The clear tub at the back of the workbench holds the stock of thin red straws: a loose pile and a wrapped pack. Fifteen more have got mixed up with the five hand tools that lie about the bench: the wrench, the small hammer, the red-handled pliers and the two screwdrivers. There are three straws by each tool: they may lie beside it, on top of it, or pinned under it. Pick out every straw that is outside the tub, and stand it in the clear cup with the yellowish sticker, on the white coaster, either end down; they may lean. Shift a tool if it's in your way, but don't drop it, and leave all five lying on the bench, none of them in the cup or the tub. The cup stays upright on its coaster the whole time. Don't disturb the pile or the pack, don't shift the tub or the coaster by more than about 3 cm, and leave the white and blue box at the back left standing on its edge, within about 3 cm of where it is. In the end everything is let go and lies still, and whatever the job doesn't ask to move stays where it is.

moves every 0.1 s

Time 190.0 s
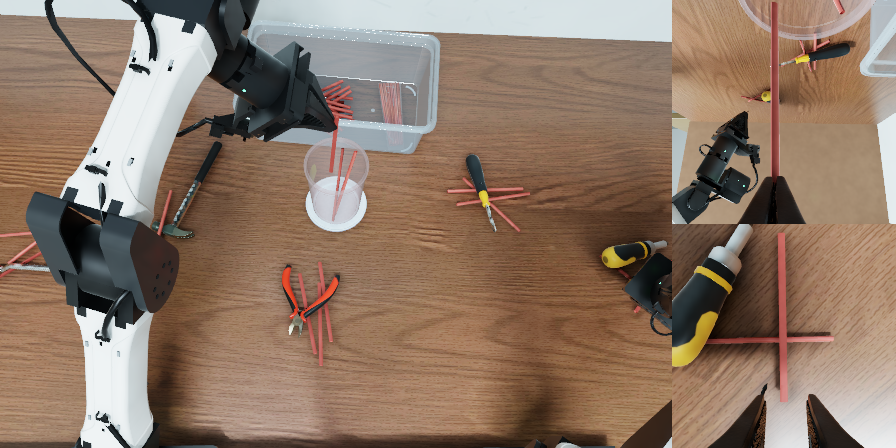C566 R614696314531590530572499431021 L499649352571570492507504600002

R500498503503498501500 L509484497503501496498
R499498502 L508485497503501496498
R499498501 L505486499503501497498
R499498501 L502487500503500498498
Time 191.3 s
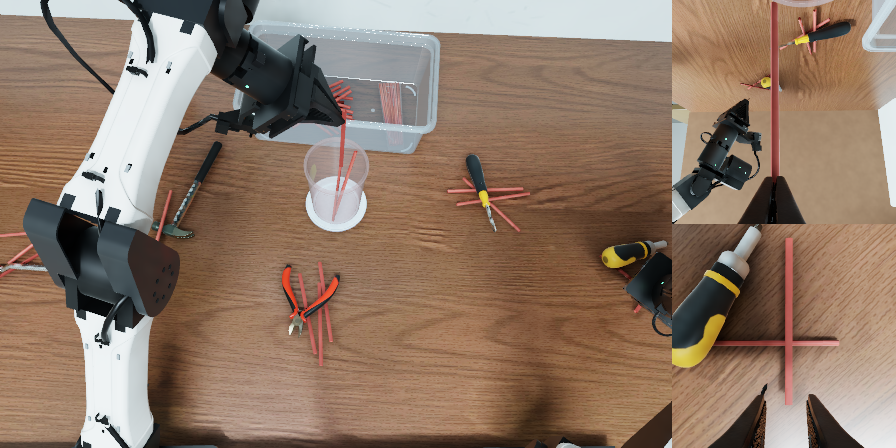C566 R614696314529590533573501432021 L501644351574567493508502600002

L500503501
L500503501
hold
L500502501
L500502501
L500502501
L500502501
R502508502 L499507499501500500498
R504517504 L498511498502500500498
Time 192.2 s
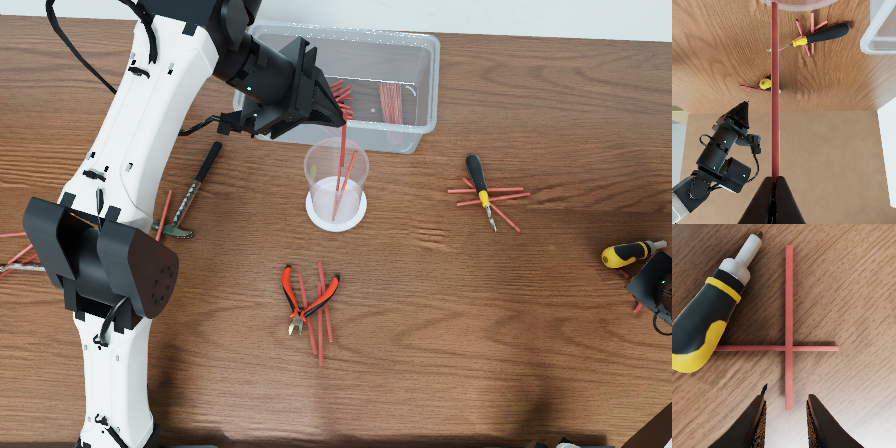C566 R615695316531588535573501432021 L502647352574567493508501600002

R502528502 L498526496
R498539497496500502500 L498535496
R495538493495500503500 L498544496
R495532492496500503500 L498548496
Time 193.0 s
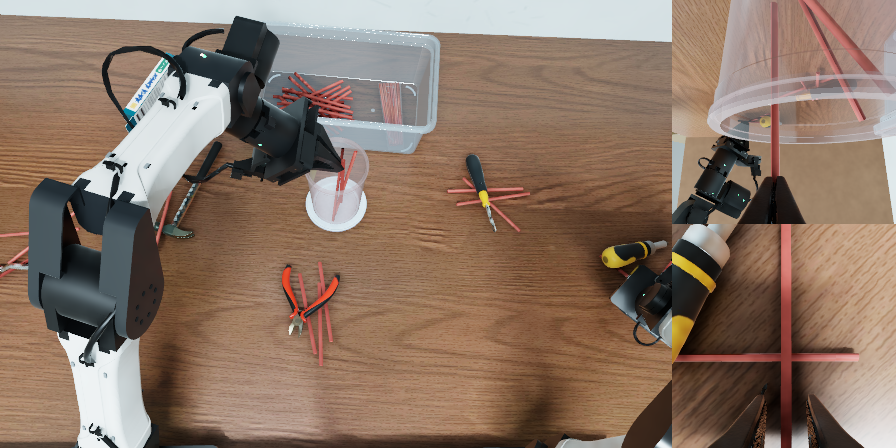C566 R615708315532588535573501432021 L501673351574567494508501600002

R496511496497500502500 L498517499
R496510496497500502500 L498511499
R496510497497500502500 L498507500
R497509497497499502500 L499507500
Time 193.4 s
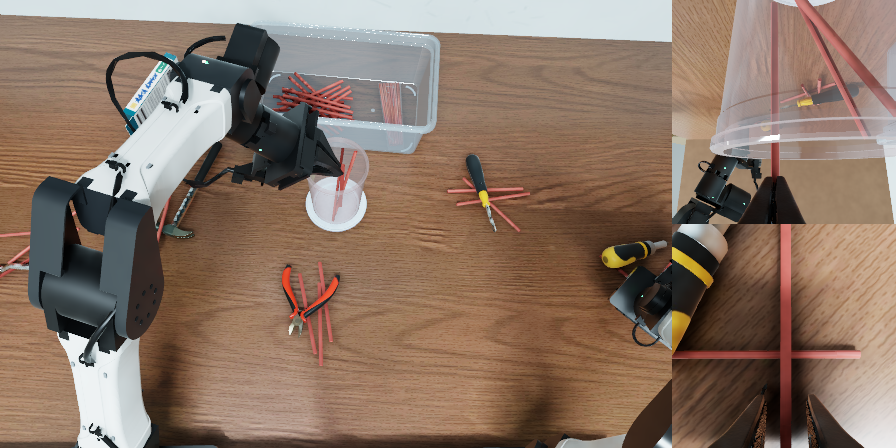C566 R614709315531589535573501432021 L501675350574567493508501600002

R497508498 L499507501
R498505499 L499507501
R499502499 L499506500
R499501500 L499506500
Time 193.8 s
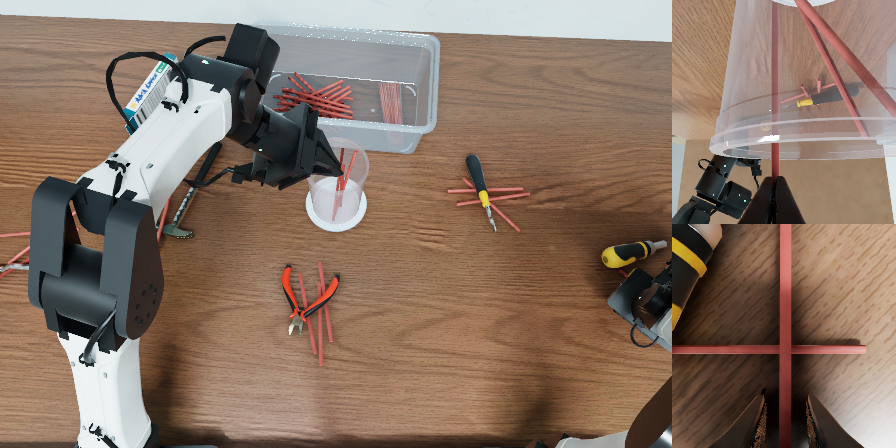C566 R614711314530589533573501432021 L501675351574567493508501600002

L499506500
L499506500
L499505500
L499503500
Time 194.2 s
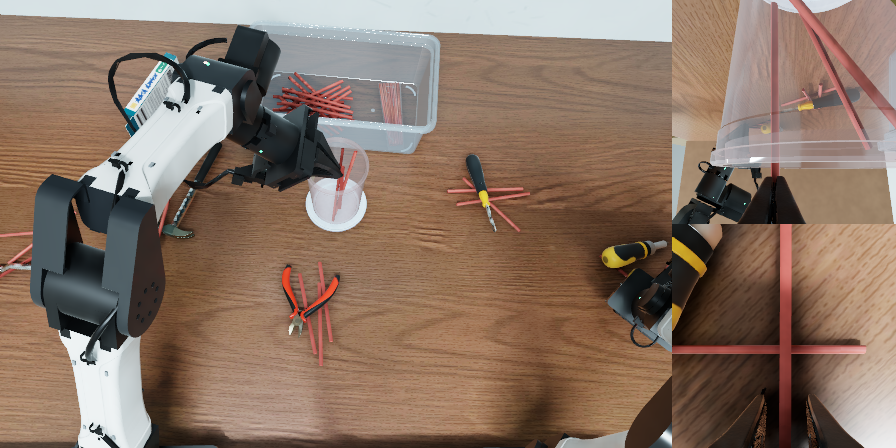C566 R614711314530589533573501432021 L501676350573568493508502600002

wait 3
R500502499
R500504499
R500505499
R500500500
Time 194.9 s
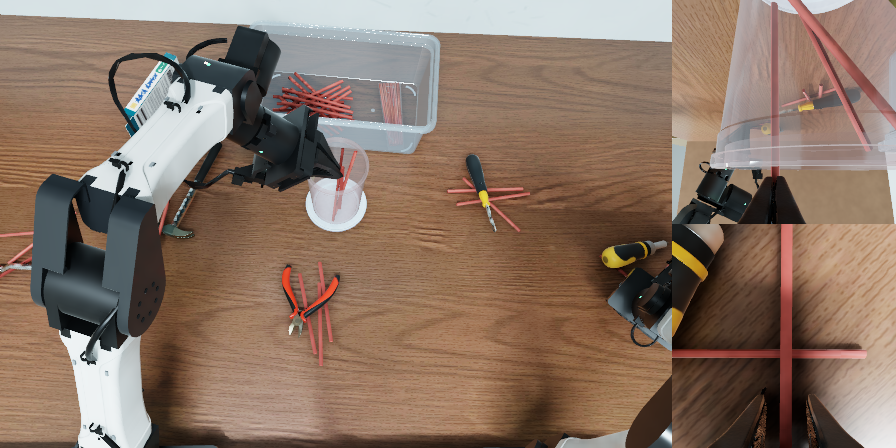C566 R614710315530589534573501432021 L501676350573568493508502600002

R500500500500500500500
hold
hold
R500500500500500500478 L500500500500500500518
R500500500500500500478 L500500500500500500518
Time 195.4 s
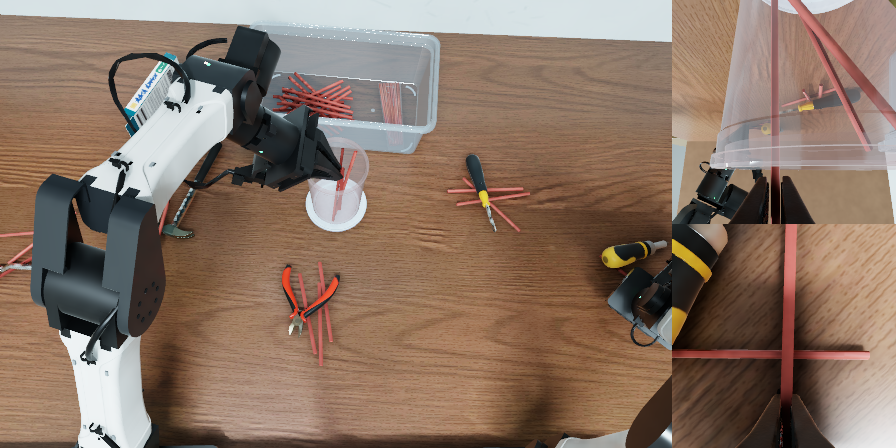C566 R614710315530589535574502432004 L501676350573568493508502600013

R500500499500500500495 L501479504503500499512
L502459508507500498500
L491453506510501499500
L479455502513503501500
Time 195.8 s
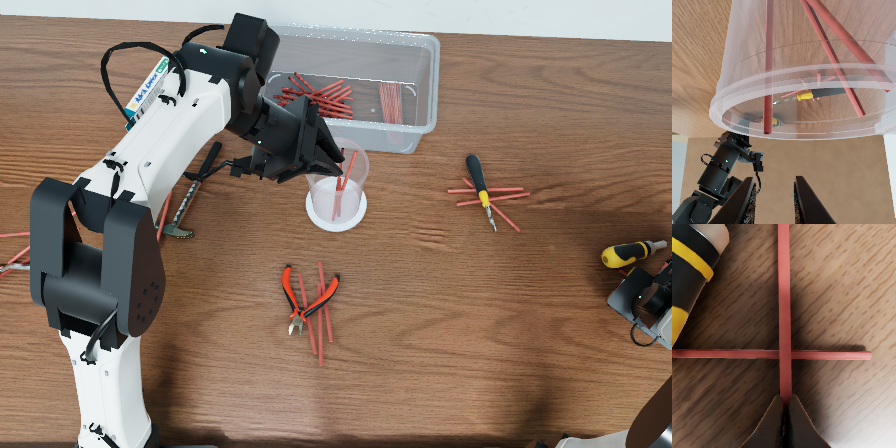C566 R614710315530589535574502433003 L501671350573568492509502600019

R506480507503501498497 L470466496515507505500
R511460514506501496497 L465469500520510507500
R511446516507501496497 L468477500522513509500
R512437517509501495497 L470485499522515511500
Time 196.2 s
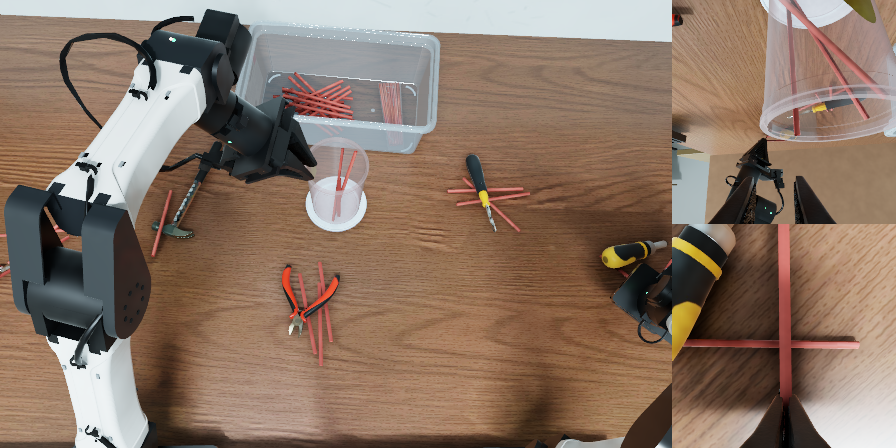C566 R614705314528590532574501433003 L491670348567574491519496598019

R502430524511503500497 L471492497521516512500
R491427529513505507497 L469496496520517513500
R477430537514509516497 L465500492519518514500
R465433543515511523497 L463504489518518515500
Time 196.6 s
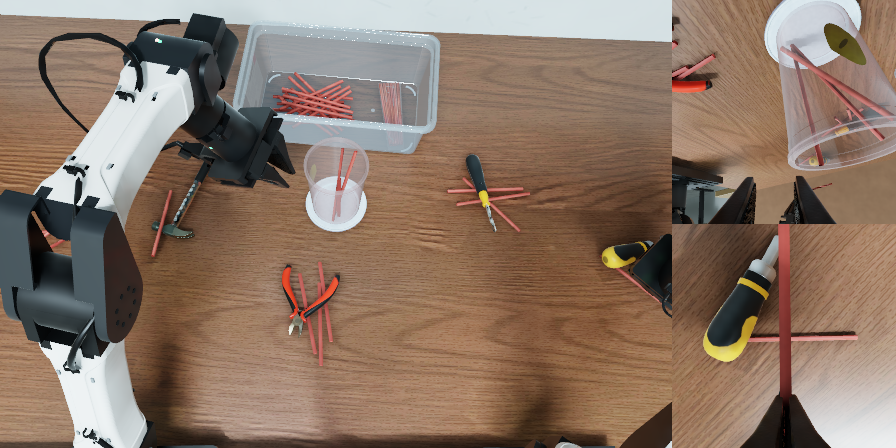C566 R609688319520592533570510429003 L483673346556582491536485592019

R456444544513513528497 L460503489520520516500
R452454543511515531497 L459500491523521517500
R448466539506516534497 L458498494525522518505
R445471537503516535497 L457498494525523519505
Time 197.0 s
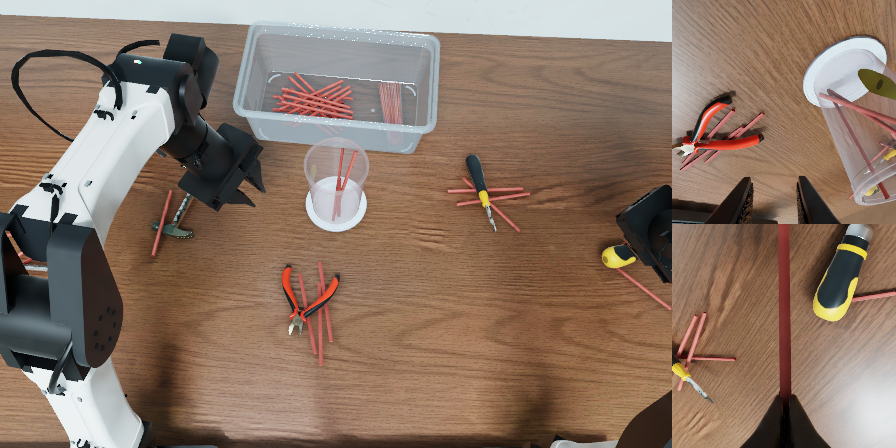C566 R595677329496594535554531422003 L471678341542591496557477579022

R444468537501517535497 L456499494525523520500
R443465537500517534497 L456501494524523520500
R441463535498516534497 L456501494523523520500
R439462532496516533497 L456502494523523520500
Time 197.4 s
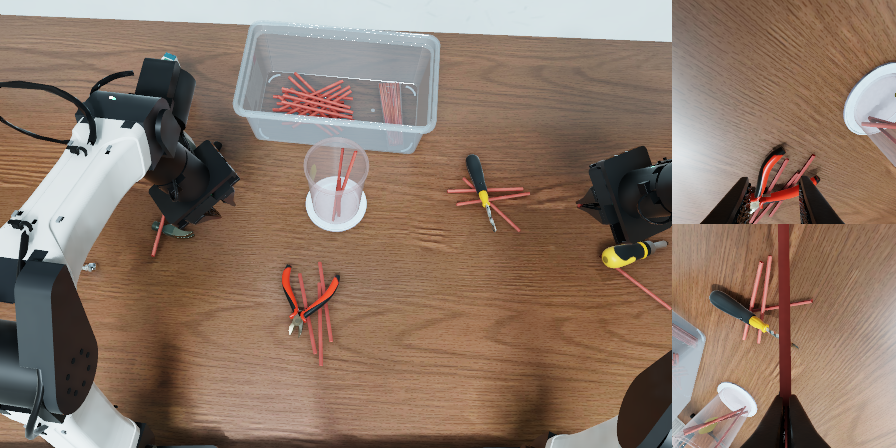C566 R578670338471590532530541414003 L460683339528595510576471558023

R437463529492515533497 L457496496525523521500
R435463527490514533497 L458489499527523522500
R432464525487513532497 L458483502528523522500
R430464521485512532497 L457482502528522523500
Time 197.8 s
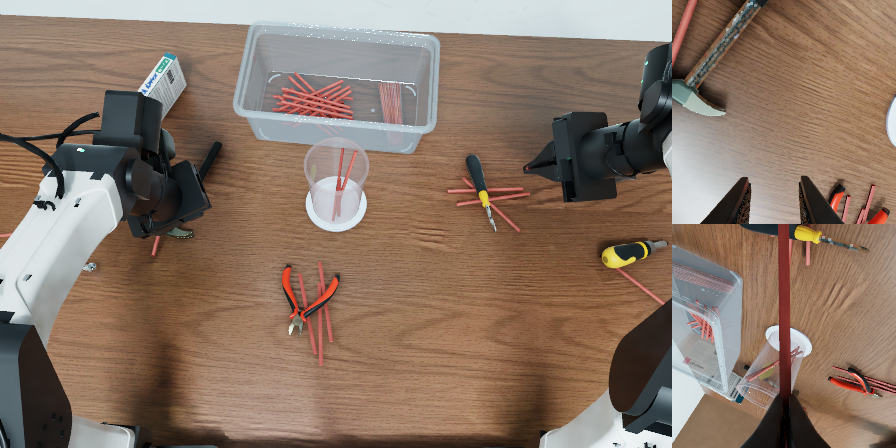C566 R558663346448582526509535407003 L448683339517593532591473531023

R426460519483510530497 L458487500526521524500
R423457518482508530497 L460491497523521524500
R419455515482505528497 L465496495519519523500
R417456510481503527497 L469500495515518521500
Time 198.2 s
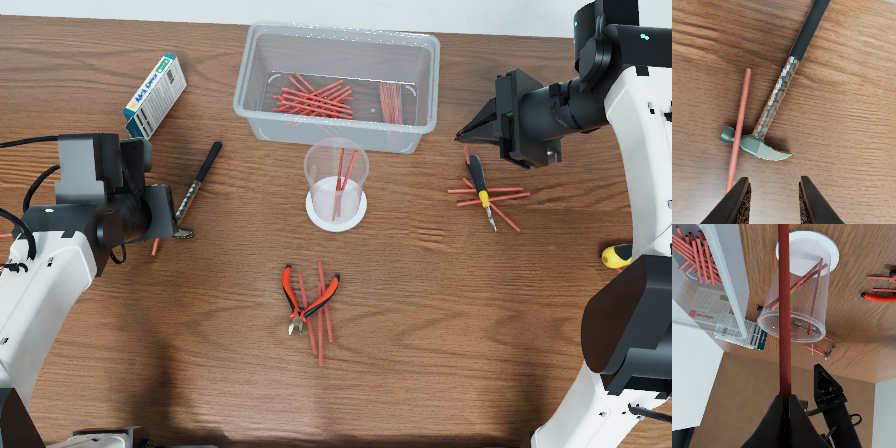C566 R534654352430570515497518402003 L436684339507585553599487508023

R418460503483500523497 L477499496511514517500
R422464498485497521497 L482497497509511514500
R431470495488495517497 L489492499508508509500
R439475493491494514497 L493490500506505506500
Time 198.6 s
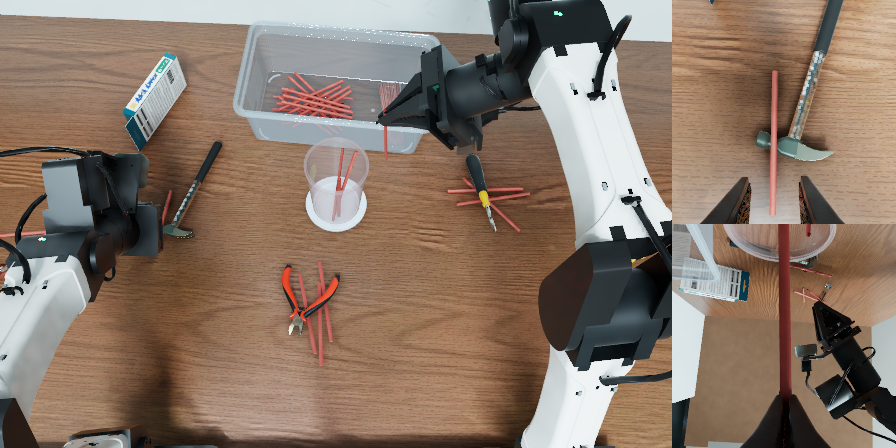C566 R510647352419558502501504400003 L431687338504582557600498496023

R453488492492495510497 L497506493499502502500
R464497491492495507497 L500524485493501500500
R478497494494497505497 L499521488494500500500
R488495498497499504497 L498510494
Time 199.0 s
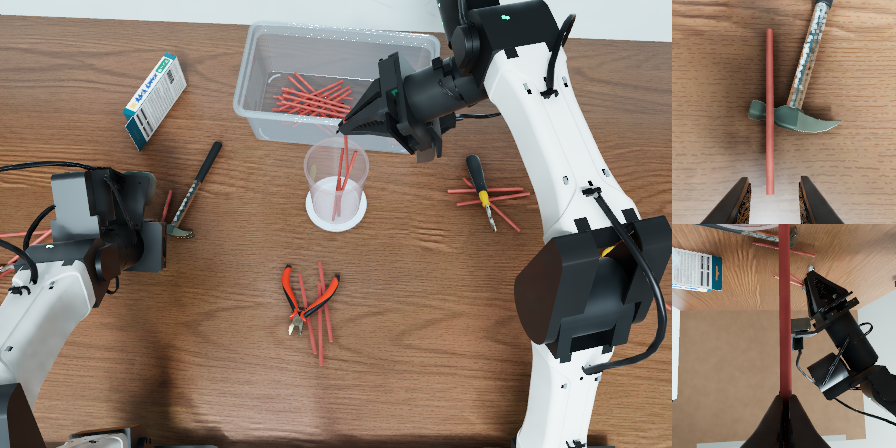C566 R500649350416555493506497400003 L432694333505586551600498495023

R493489500500500504497 L497497502
R494488499500500504497 L497494503
R494488499501500504497 L497494503
R494488499501499504497 L497494503
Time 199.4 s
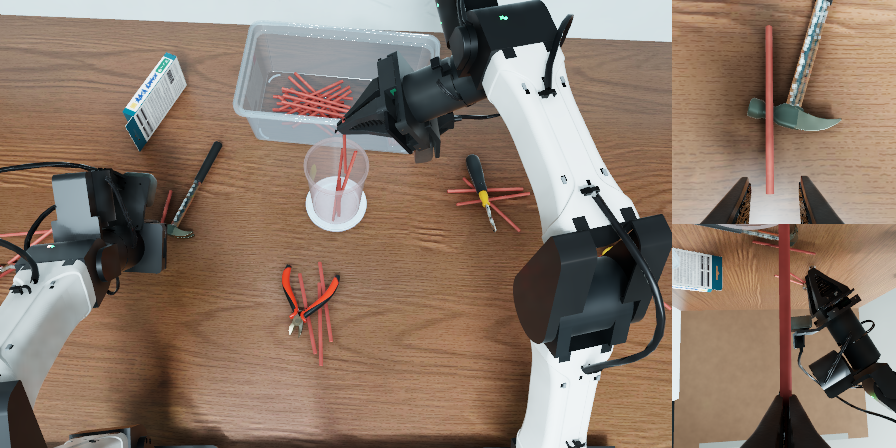C566 R500649350416554494505496400003 L432695333505586550600498495023

R495489498501499504497 L497494502
R496490498 L497495502
R498493499 L498495502
R499494500 L499495501
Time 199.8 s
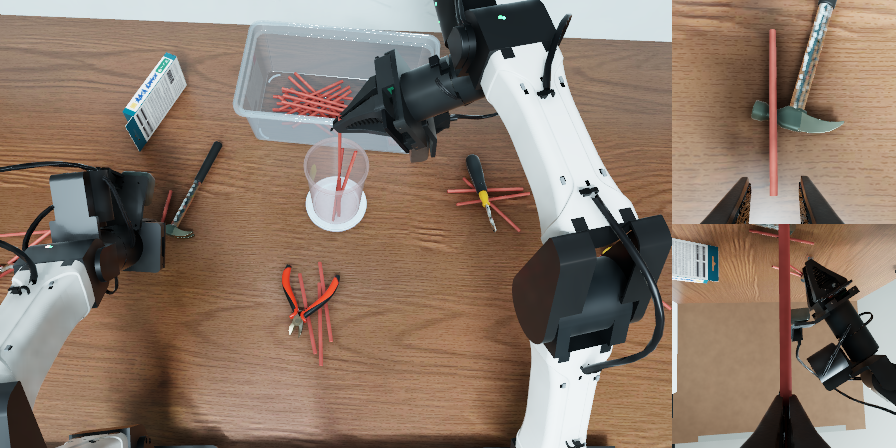C566 R499647350414551493506496400003 L431694333504586551600498495023

R500495500 L500496501
R500498500 L500498501
hold
hold
R501503498502500500497 L499509502
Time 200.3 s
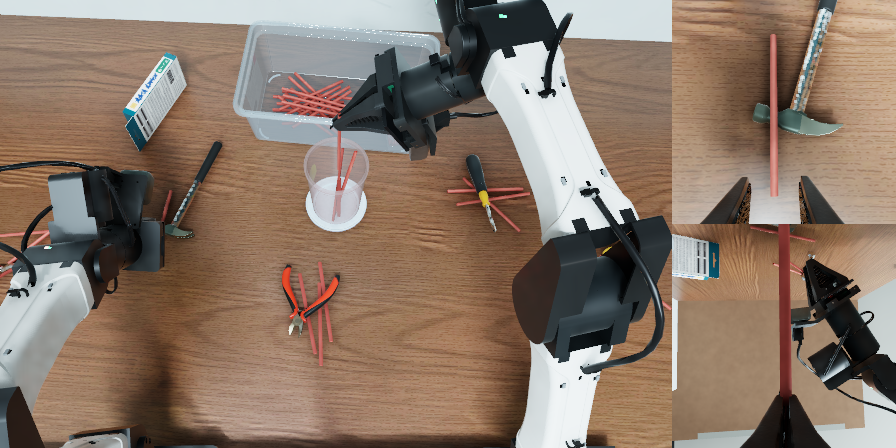C566 R499646351414551494506498400003 L431693334504585553600499495023

R501508497503500500497 L497517504
R502525495 L497530501499500499500
R503539494 L499540496497500499500
R503548494 L502537492496501499500
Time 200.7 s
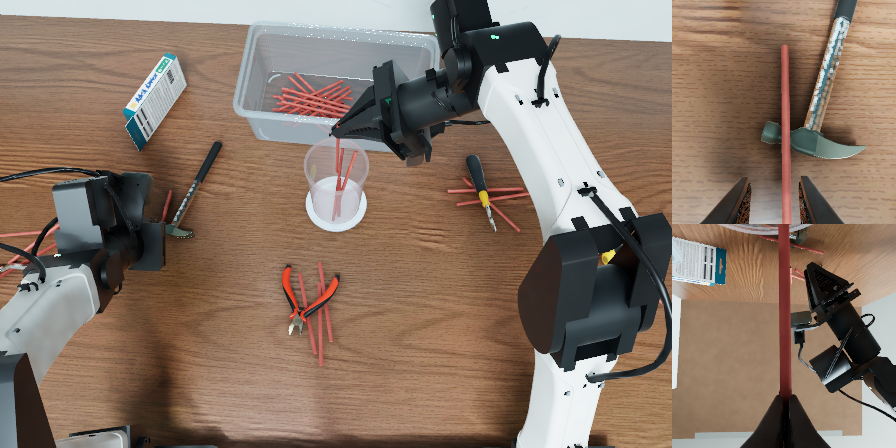C566 R498655351414550496506502400003 L430699337502582557600500496023

R503552493497500498497 L504531490495501498500
R503543493 L503523491496501498500
R503536494 L503520492496501498500
R503534495497500498497 L503515493496501498500
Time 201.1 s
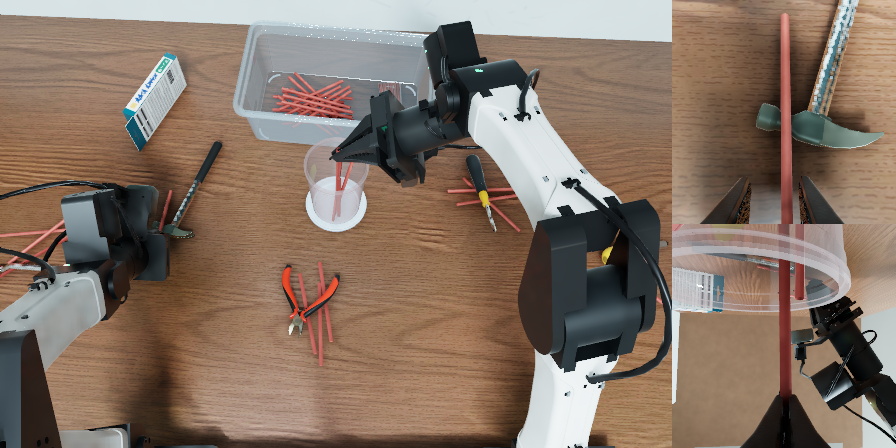C566 R498667351414550495506501400003 L430705335502583556600500496023

R503537495496500498497 L504512495497501498500
R503531495495500497497 L503509496497501498500
R503525495495500497497 L504509495497501498500
R502521496495500498497 L504509495497501498500
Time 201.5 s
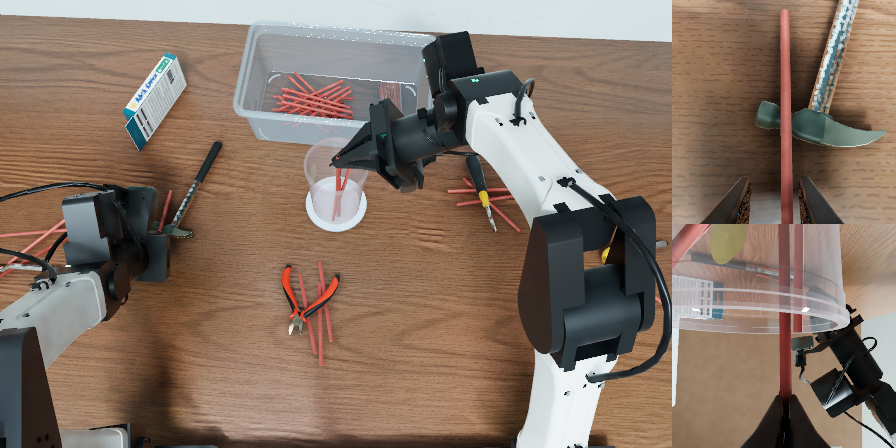C566 R498671351414550496506501400003 L430705335502583556600500496023

R503521496495500498497 L504509495497501498500
R503521496495500497497 L503507496498501498500
R502521496495500497497 L503504498
R502517497496501498497 L502502500
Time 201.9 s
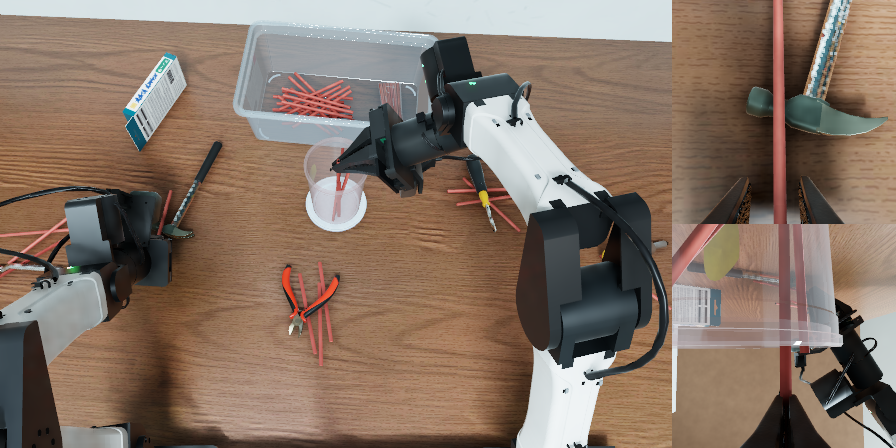C566 R499674350414551494506498400003 L430707334504584554600498495023

R502511498
R502504500
R501501501
hold
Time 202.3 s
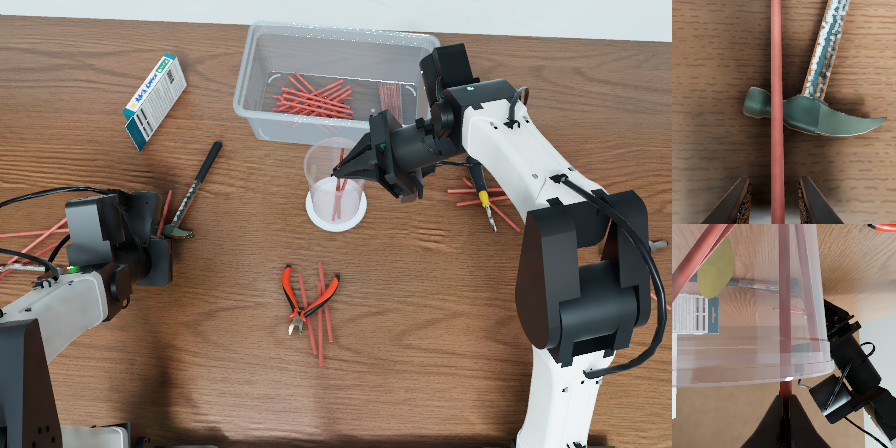C566 R499676350414551493506497400003 L430707334504584554600498495023

hold
hold
hold
R500500500500500500517 L500499500500500501476
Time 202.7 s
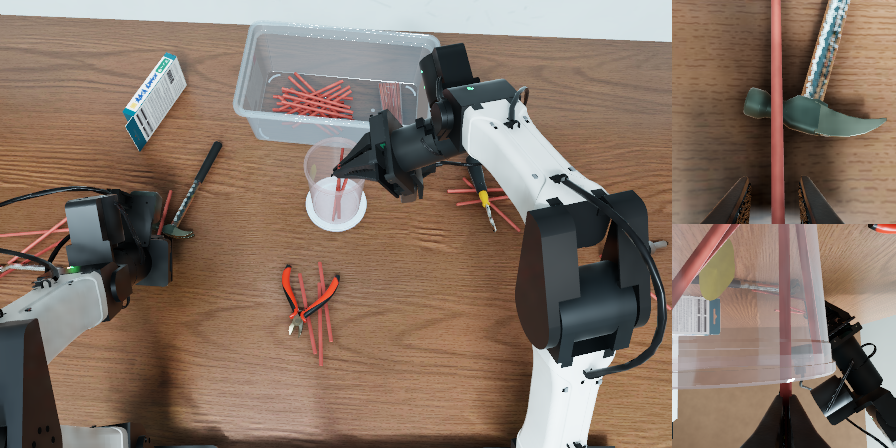C566 R499676350415552494505497400005 L430707334504584554600498495014

R500499500500500500517 L500499500500500501476
R499481503504500501512 L500500500500500500494
R498463507508500502500
R508460506508499501500
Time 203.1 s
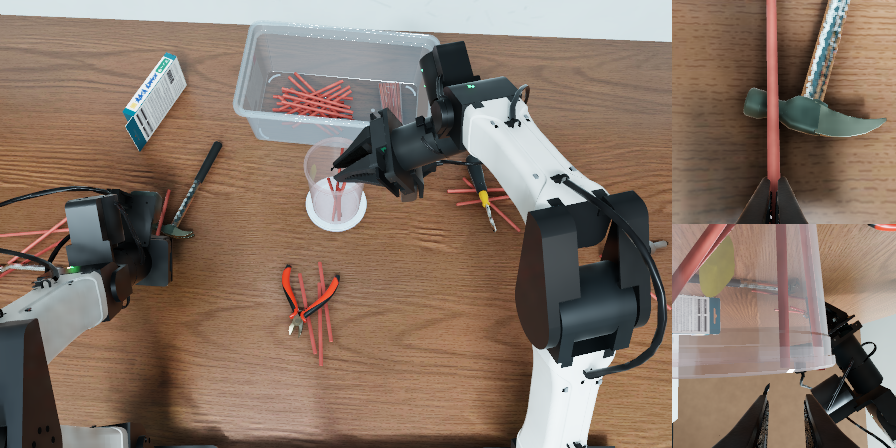C566 R499674350415552493505496400019 L430707334504584554600498495003

R517459505509499501500
R527468503510499499505 L498479509503500501497
R536474504512499497505 L496459517507500502497
R539480504513498495505 L496445518508499501497
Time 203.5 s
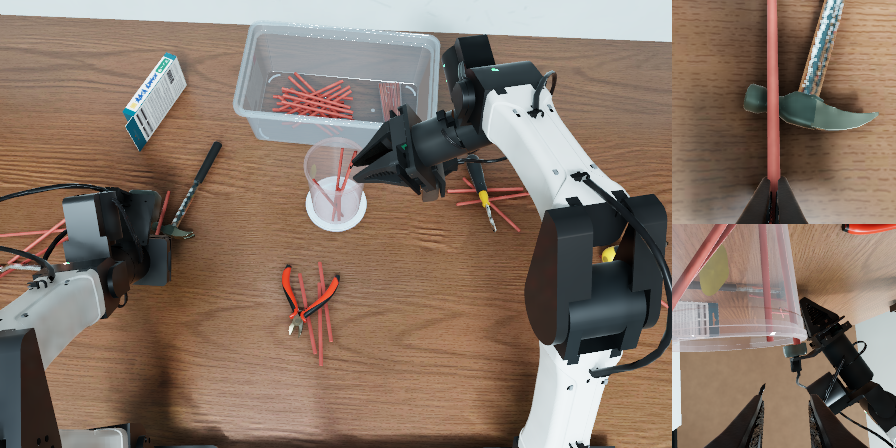C566 R507672348417555491505492400024 L430704333505585552600498495003

R540484503514496493500 L497436519510499501497
R544490501514495490505 L505433515505495494497
R550496500513495487500 L512430514502492487497
R557502499512494485506 L520433517499487480497
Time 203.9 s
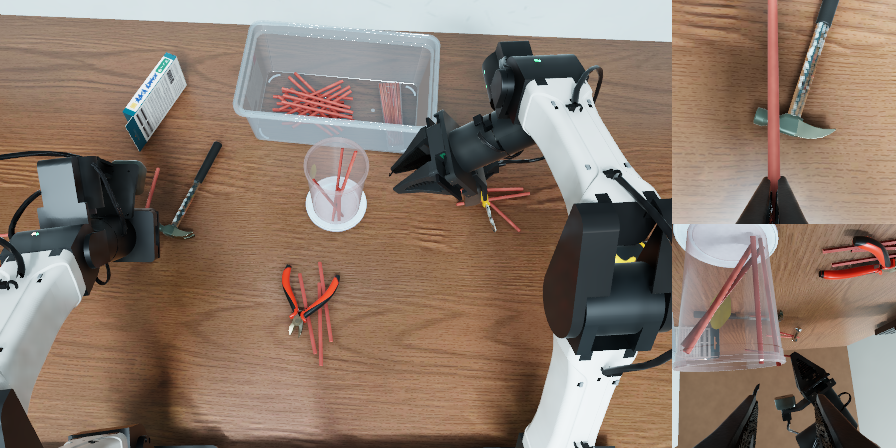C566 R521674345423563490506491401030 L432687335507587550600492500003

R563504498512493483500 L527439516497484475497
R566504499513493482506 L530451514492481472497
R567504499514492481505 L532463512488479471497
R567503499513492481507 L533473511486478472497
